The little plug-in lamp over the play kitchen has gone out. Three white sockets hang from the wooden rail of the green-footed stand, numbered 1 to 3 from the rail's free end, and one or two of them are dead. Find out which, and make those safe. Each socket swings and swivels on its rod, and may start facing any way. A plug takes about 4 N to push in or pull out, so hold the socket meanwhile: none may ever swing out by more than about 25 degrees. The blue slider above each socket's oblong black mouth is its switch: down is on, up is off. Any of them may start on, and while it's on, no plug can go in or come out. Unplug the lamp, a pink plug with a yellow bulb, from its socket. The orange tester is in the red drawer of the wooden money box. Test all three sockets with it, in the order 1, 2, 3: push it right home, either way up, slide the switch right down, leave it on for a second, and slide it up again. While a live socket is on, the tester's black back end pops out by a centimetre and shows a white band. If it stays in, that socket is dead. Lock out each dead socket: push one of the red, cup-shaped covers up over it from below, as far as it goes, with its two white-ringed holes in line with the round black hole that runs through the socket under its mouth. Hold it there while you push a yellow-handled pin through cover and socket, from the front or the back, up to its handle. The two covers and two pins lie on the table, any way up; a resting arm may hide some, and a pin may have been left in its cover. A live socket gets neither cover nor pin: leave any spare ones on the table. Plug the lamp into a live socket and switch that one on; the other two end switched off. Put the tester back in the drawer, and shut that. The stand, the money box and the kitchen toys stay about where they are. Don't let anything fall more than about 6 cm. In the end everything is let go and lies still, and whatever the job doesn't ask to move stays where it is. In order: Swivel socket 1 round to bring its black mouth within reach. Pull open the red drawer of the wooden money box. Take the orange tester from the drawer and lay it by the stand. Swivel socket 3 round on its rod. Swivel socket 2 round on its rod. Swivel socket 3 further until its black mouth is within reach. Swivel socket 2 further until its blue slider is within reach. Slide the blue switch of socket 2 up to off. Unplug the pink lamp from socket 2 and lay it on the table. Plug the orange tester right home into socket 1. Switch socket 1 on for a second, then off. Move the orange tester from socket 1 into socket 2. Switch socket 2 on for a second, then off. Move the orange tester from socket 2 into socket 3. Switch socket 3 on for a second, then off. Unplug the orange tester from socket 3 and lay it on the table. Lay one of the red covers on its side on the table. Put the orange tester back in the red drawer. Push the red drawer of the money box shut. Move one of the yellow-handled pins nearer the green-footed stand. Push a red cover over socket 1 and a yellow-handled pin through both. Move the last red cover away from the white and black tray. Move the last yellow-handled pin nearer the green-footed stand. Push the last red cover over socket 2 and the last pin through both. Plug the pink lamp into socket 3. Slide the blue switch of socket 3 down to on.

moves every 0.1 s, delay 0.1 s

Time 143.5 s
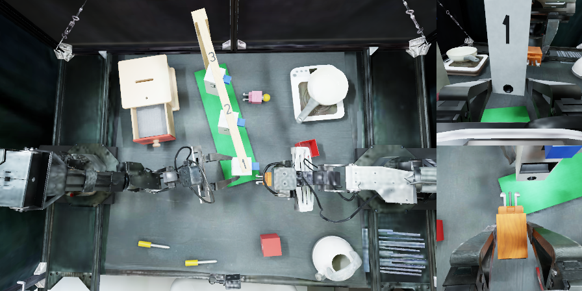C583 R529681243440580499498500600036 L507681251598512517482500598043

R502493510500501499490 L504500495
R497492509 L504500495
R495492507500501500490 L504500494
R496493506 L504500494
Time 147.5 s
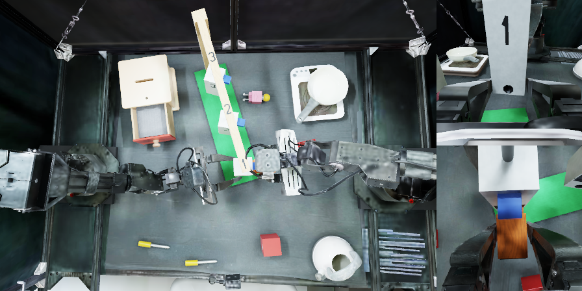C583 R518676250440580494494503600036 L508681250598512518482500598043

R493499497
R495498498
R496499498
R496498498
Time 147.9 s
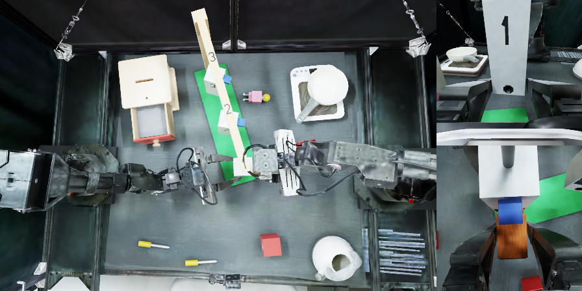C583 R518676250441580494493503600036 L508681250598512518482500598042

R496498498
R496498498
R496498498
R496498498
R496498498
R496498498
R496498498
R496498498
R496498498
R496498498
R495498498
R495498498
R490494497500501503490 L501499500
R485491497501501506490 L502497500
R482488496501501507490 L503497500500500499490
R482486497500501508490 L503496501
R484487497500500507490 L503495501
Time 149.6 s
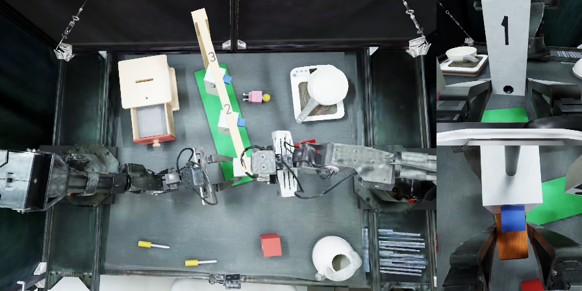C583 R516676250440580495494501600036 L508681250598512518482500598042

R484486497500500507490 L503495501
R488489497499501505490 L502497501
R492492498499501504490 L502498501
R494493499499501503490 L501498501
R496495498499501502490 L501498500
R498498499499501501490 L501500501
R500499499499501500490 L500500501500500499490
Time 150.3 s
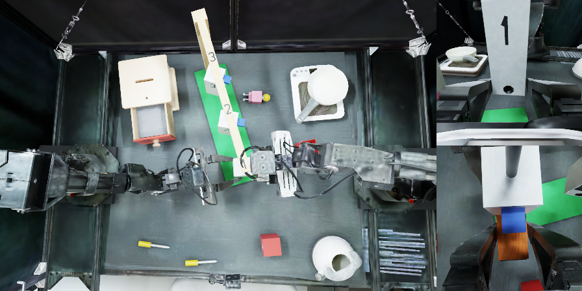C583 R516676250440580495493501600036 L508681250598512518482500598042

R502500499
hold
hold
hold
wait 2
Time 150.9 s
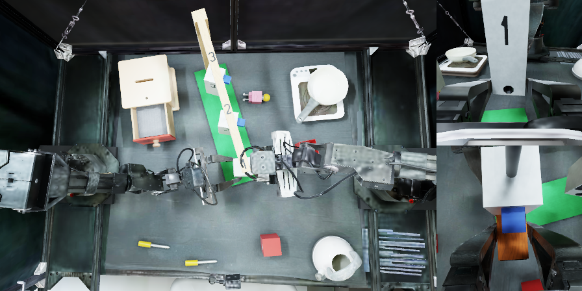C583 R516676249440580495493502600036 L508681250598512518482500598042

hold
R501500500499500499514
R501500500499500499512
R500500500500500499509
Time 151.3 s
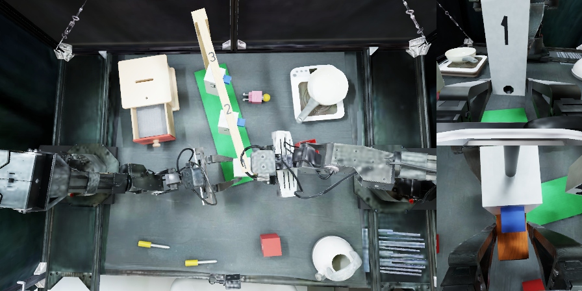C583 R517676249440580494494503600046 L508681250598512518482500598042

hold
hold
R499499498
R498484499500499502500
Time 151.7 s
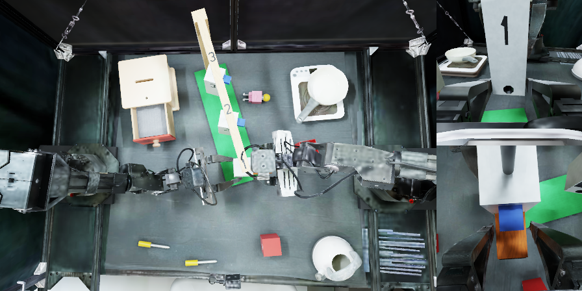C583 R517676250441580494494503600047 L508681250598511518482500598042

R498469498500499504500
R498458498500500506500
R498455498500500507500
R498471499500500504500
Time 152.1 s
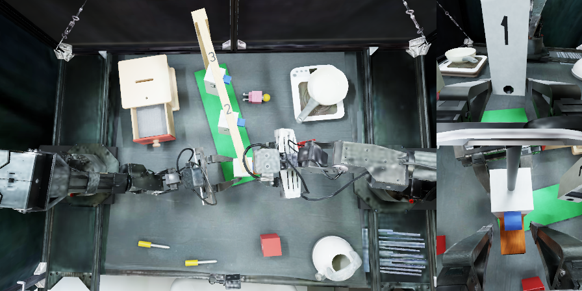C583 R516666249437577494494503600047 L508681250598511518482500598042

R499486500
R499496500500500500463
R499498500500500501463
R499498500500500501476
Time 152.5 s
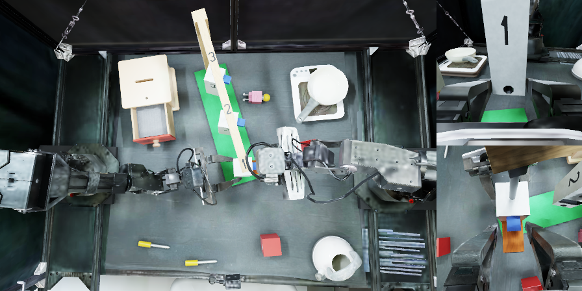C583 R516661250435576494494502600018 L508681250598511518482500598042

R499498498500500501493
R500499498500500500493
R500499498500500500493
R499508498
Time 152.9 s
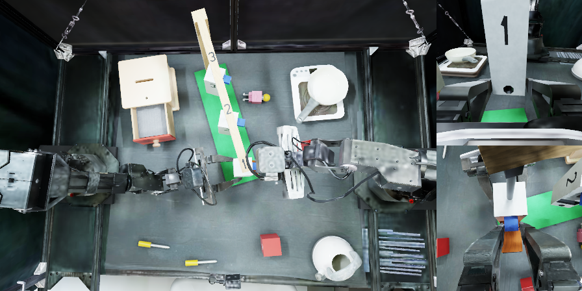C583 R516661250435576495494502600018 L508681250598511518482500598042

R499515498
R499520498
R499517498
R499516498
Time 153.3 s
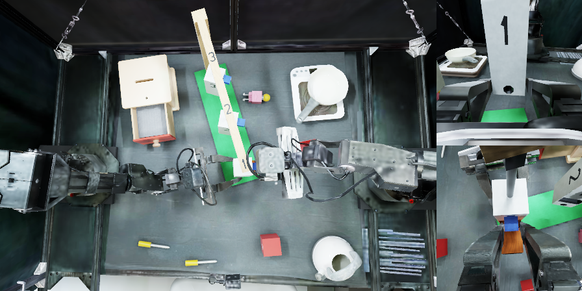C583 R516664250435575495494502600018 L508681250598511518482500598042

R500516498
R499516498
R499515498
R499516498
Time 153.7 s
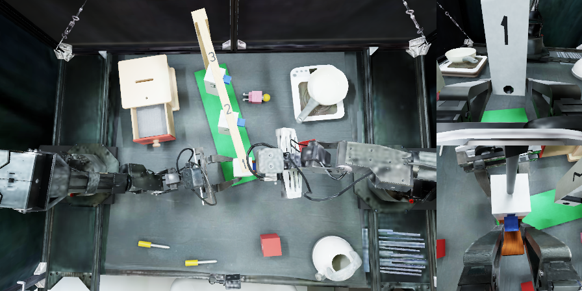C583 R516666250434575495494502600018 L508681250598511518482500598042

R500518498
R500520498
R501519498
R501519498499500497490
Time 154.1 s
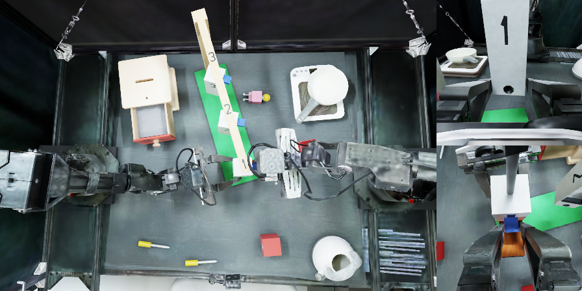C583 R515666250432573495494501600018 L508680250598511518482499598042

R502518498499500496490
R502519498500499496490
R502518498500499496490
R502518498500499496490
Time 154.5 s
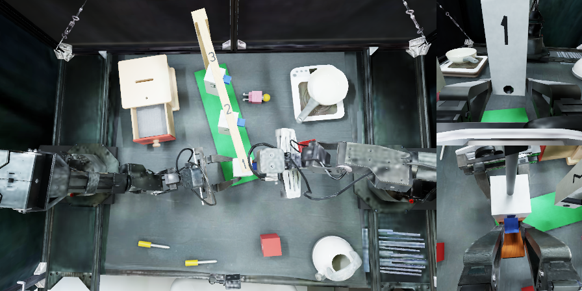C583 R515667250432573495494501600018 L508680250598511518482499598042

R502518498499500496490
R502518498499500495490
R502518498500499495490
R502518498500499495490
R502518498500499495490
R502518498500499495490
R502518498499499495490
R502518498500499496490
R502518498500500496490
R502518498500500495490
R502518498500499496490
R503518498499499495490
R502518498499499496490
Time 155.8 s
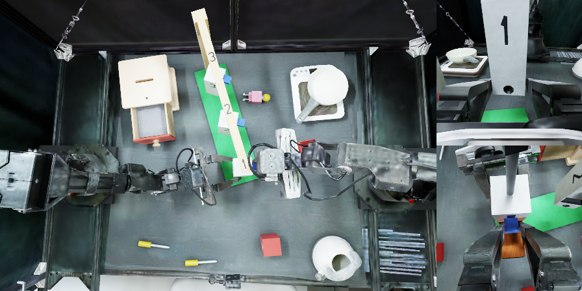C583 R515667250431573495495501600018 L508680250598511518482499598042

R503518498499499495490
R502518498499500495490
R502518497499500495490
R501503498500500496490
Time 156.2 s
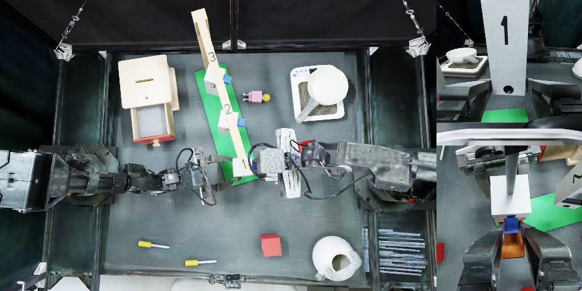C583 R515667250431573495494501600018 L508680250598511518482499598042

R499489500500500497490
R498475501500500499490
R497465502500500501490
R496471502
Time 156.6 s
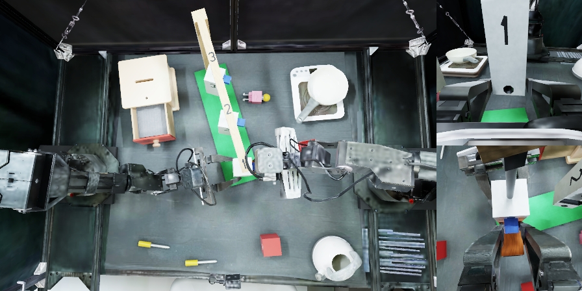C583 R515662250434575495495502600018 L508680250598511518482499598042

R496483502
R495484501501500504490
R495484501501500505490
R495484502500500505539
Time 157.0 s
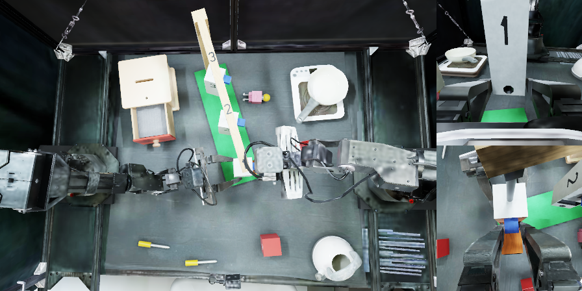C583 R515662250435576495494502600018 L508681250598512518482500598042

R495483502500500505539
R498492502500500502528
R499500501500500500509
R502506501
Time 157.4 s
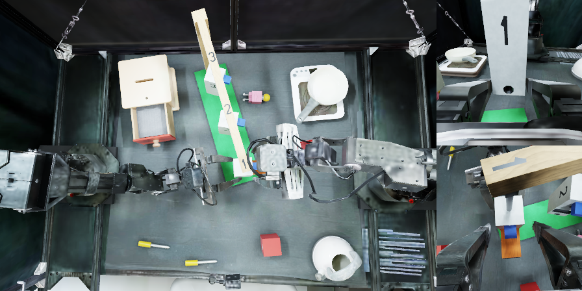C583 R513656250431572495495502600055 L508681250598512517482500598042

R502506501
R502506501
R503520499
R504533499500500497500
R505541498500500496500
R505542497500500496500
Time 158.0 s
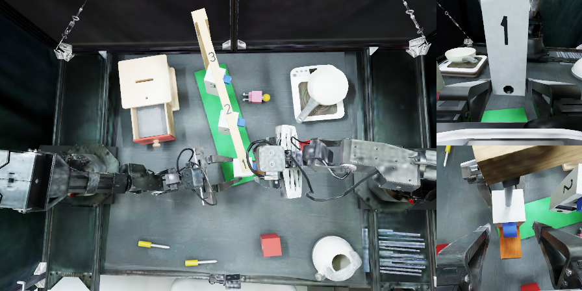C583 R514663250432573495495502600055 L508681250598512517482500598042

R505542497500499497500
R505542497
R504529498
R503515499
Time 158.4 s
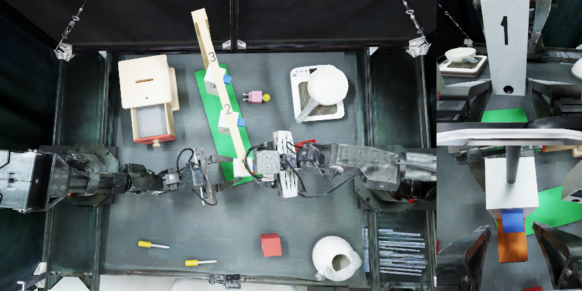C583 R515676249434575495494501600055 L508681250598511518482500598042

R502507499
R502505499
R503504499499500498471
R502503499500500498471
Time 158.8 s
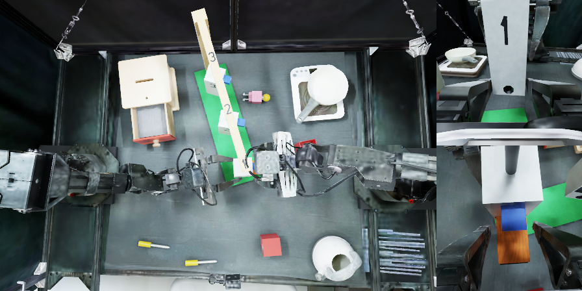C583 R515677249434575495494502600050 L508681250598511518482500598042

R501502499500500499482
R501502499500500499491
R501502499499500499491
R501502499499500499491
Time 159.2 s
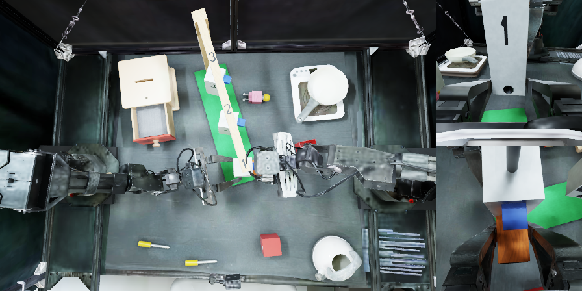C583 R516677249434575495494502600036 L508681250598511518482500598042

R511500500
R521498501
R530498502
R531496502
R527495515
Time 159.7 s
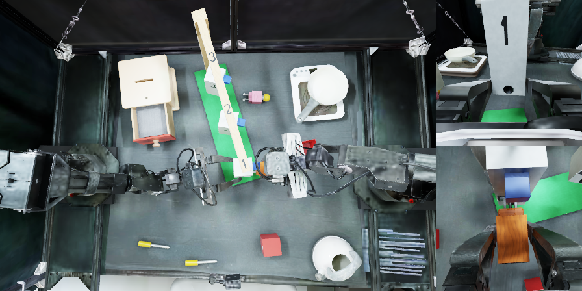C583 R524677248436576493493503600036 L508680250598511517482500598042

R524495527501502501490
R511497539500505500490
R498496542500505500490
R492495534500504500490
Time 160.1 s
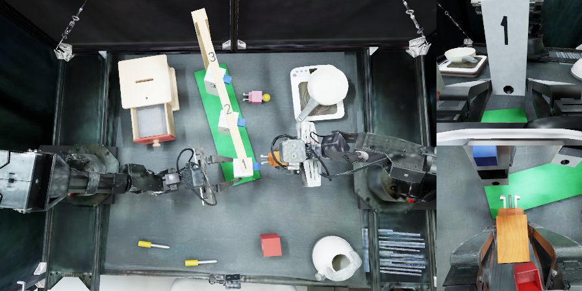C583 R530677257437577495494502600036 L508680250598511517482500598042

R487493535500504501490 L500500500500500501523
R483493538501503501490 L500501500500500501523
R485493535501503501490 L500500500500500501516
R478492531501504501490
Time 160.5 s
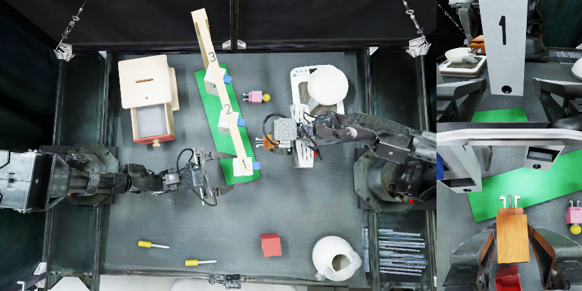C583 R526678269438578497498502600036 L508681250598512517483499598064

R469492527501503502490
R473492521
R485492513 L485500501500505501500
R493491508 L471499501500509501500
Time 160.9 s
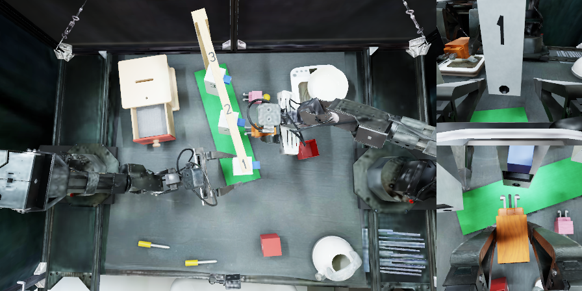C583 R518678275438579498499502600036 L507680249598512515485499599064

R496491507 L467501504499509501500
R497491506 L470502515500509501500
R497492506 L472502523500509502500
R497492507 L474503529500508502500
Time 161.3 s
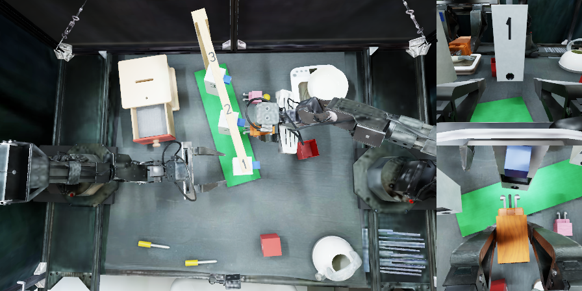C583 R518677275438578498499502600036 L497680252599513505495499600064

R498493505 L478503531500508502500
R499495503 L480505532500509503500
R499497501 L482504532500508502500
R499497501 L486503534500508502500
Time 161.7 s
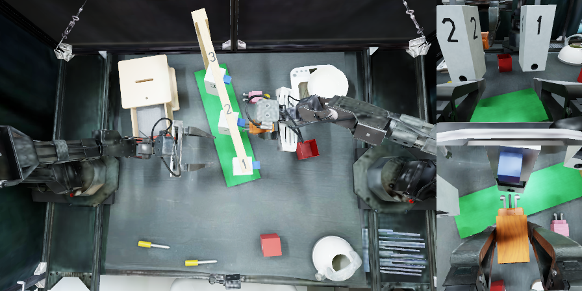C583 R517676276437578499500502600036 L489680265599515495505499600064

R499497500 L491501535500509501500
L494502536499508502500
L507503529499507502500
L518503520499507502500
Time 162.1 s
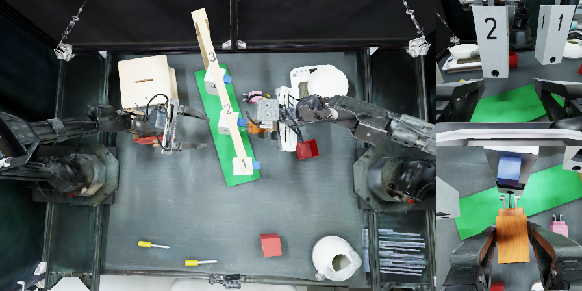C583 R517676276437577499500502600036 L487679276598516487513499599064

L519503512499505501500
L518503506
L517503502
L515503499
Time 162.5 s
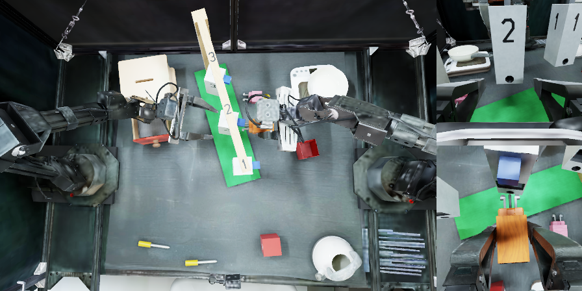C583 R517676277437577499500501600036 L492679280597517482518498598064

L514503497
L512503498
L512503499
L511502500
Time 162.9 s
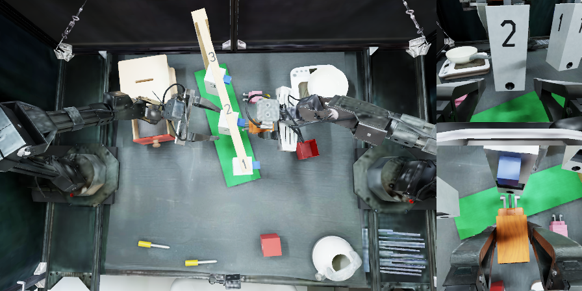C583 R517676277437577499500501600036 L496679279597517482519498598064

L510502500
L507503500
L505503500
L503502500498500501468
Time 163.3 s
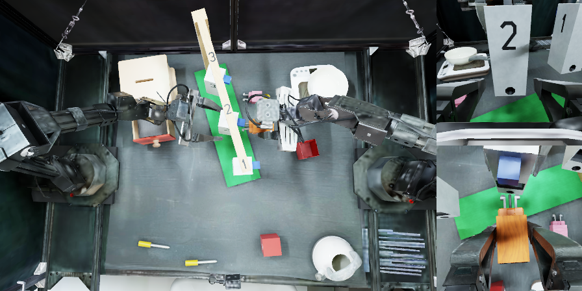C583 R517676277437577499500501600036 L498680279597517482519498598064

L503502500498500501468
L503502500499500500481
L502502500499500500491
L501502501499500500491
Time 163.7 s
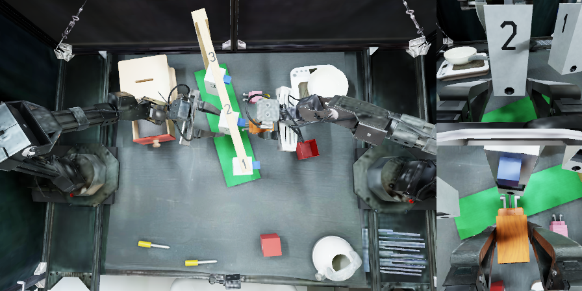C583 R517676277437577499500501600036 L499680279597517482519499598042

L500502501500500501491
L500502500500495501490
L500503500500489501490
L498503499499486500490
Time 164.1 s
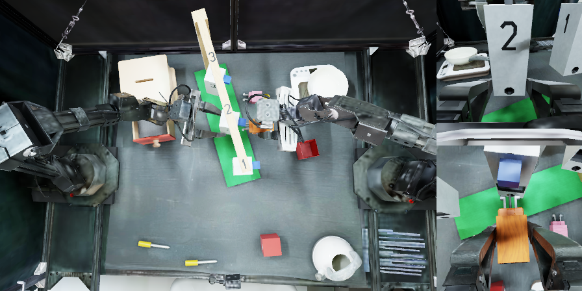C583 R517676277437577499500501600036 L500680279598517486514499599042

L496502500499485500490
L496502500499490501490
L496503500500495501490
L496503500
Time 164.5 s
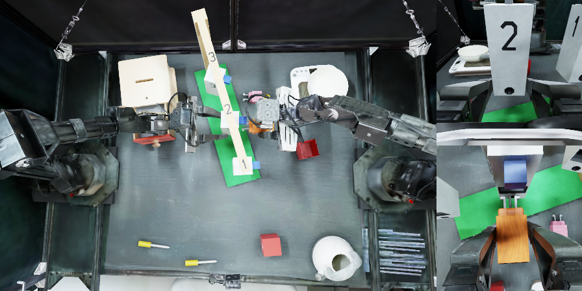C583 R517676277437577499500501600036 L500680279599516498502500600042

L496502500
L496503500
L496502500
L496503500
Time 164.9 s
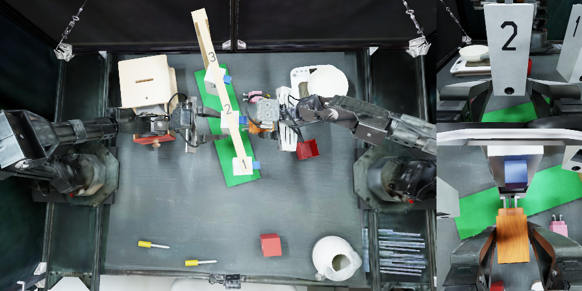C583 R517676277437577499500501600036 L500680279599516499501500600042

L497502500
L498502500
hold
L499502500
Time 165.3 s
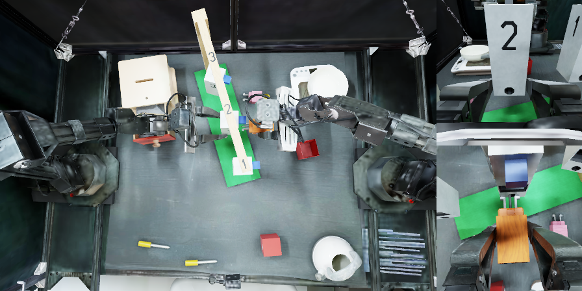C583 R517676277437577499500501600036 L499680279599516499501500600042

hold
L500502499
L500502499
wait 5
R496502503
R492504505501500500490
R494505504
R497504502
R493502500
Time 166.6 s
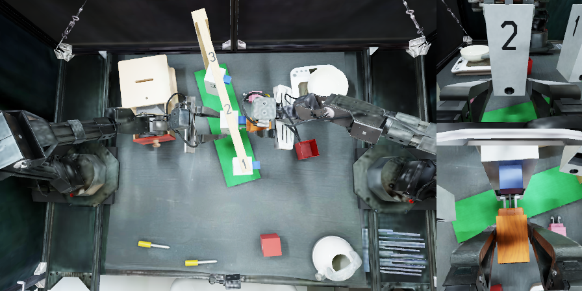C583 R515676278436577500501501600036 L499680279599516499501500600042

R489501500
R488501499
R489501498
R490501499
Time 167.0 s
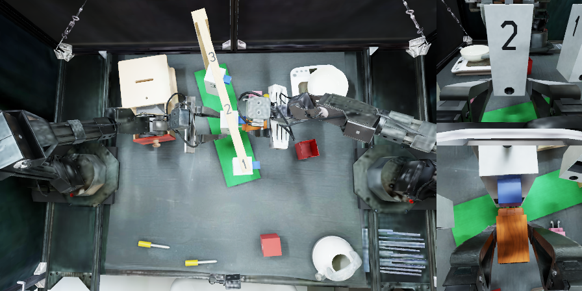C583 R512676278437577500501501600036 L499680279599516499501500600042

R491501499
R493500498
R493501499
R492500499
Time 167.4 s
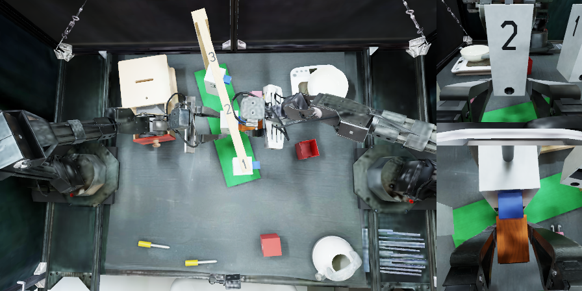C583 R510677278437578500501501600036 L499680279599516499501500600042

R493500498
R495499498
R496499498
R496500498
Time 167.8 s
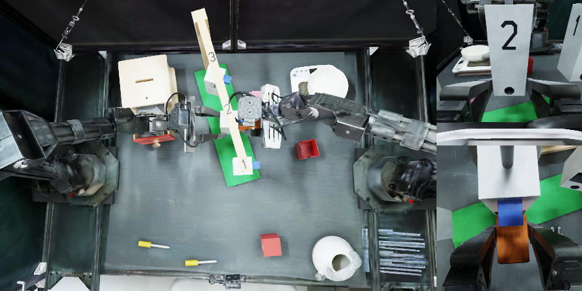C583 R509677279437578500501501600036 L499680279599516500500499600042

R497500498
R497499498
R497499498
R497499498
R497500497
R497499498
R497499498
R497499498
R498500498
R498500498
R498500498
R498500498
R492497494501500502490 L503498496
R486494491501499503490 L505497493499502499490
R484491489502498504490 L507496490499503499490
R485489489502497504490 L508495489500504499490
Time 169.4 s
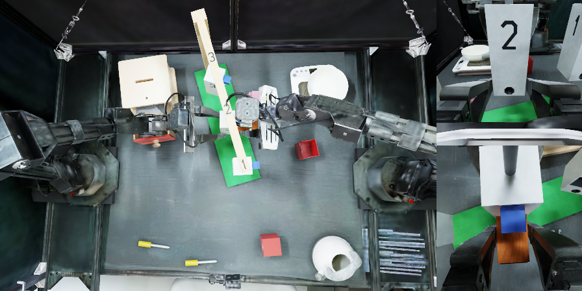C583 R507677278437577501501500600036 L499680279599516500500499600042

R485489489501497504490 L508495489500503499490
R486490489501497504490 L507496489499503499490
R490492491501498503490 L507497491
R493495492500498502490 L506497493499502499490
R495495494 L505499494
R497496496500499501490 L504499495499501500490
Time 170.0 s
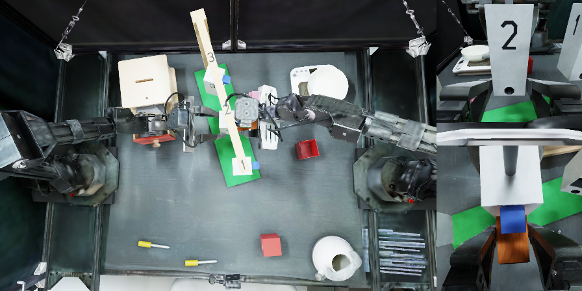C583 R507677278437577501501500600036 L499680279599516500501499600042

R499498496 L503499497
R501499497500499500490 L503500498
R503500499499500499490 L502500499499500500490
R503501499 L502500500
R503500500 L502501499
R503499499 L502501499
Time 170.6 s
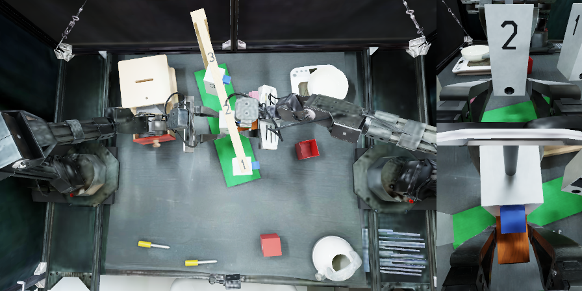C583 R507677278437578500501500600036 L499680279599516500501499600042

R503500500
R503500500 L502500500
R503500500 L502500500
R502500500 L502500500
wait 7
R495496496501499502490 L504499497499501500490
R489492493502499504490 L506497492500502499490
R485490490502498505490 L507495489500503499490
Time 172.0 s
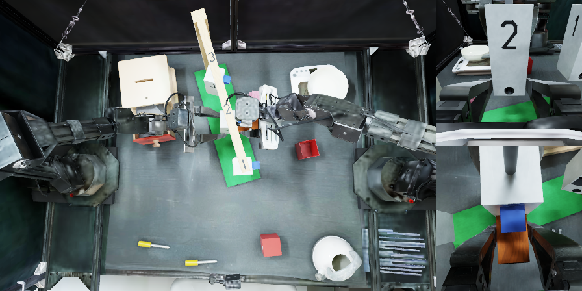C583 R507677278437577500501500600036 L499680279599516500501500600042

R482489487502497505490 L509494487500504498490
R482488487502497505490 L509495487500504499490
R483488488502498505490 L508495488500504499490
R487491490501498504490 L506496490500503499490
